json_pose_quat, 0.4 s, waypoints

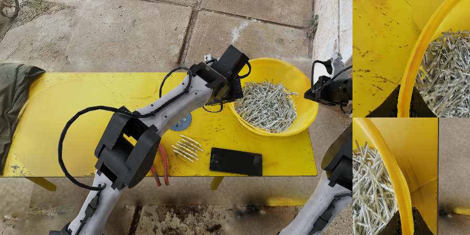R 469 -359 68, 31 41 -86, 4 -91 -42, 10. L 452 -122 69, 37 -34 -87, 11 -91 40, 9. Camera 1 1 854, 42 3 -91, 8 -100 0
{"right": {"position": [0.469, -0.359, 0.068], "rotation": [0.217, -0.963, 0.014, -0.157], "gripper": 0.010}, "left": {"position": [0.452, -0.122, 0.069], "rotation": [0.192, 0.962, 0.091, 0.174], "gripper": 0.009}}

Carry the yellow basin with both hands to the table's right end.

{"right": {"position": [0.474, -0.363, 0.069], "rotation": [0.216, -0.958, 0.004, -0.188], "gripper": 0.000}, "left": {"position": [0.457, -0.121, 0.067], "rotation": [0.187, 0.957, 0.091, 0.202], "gripper": 0.000}}
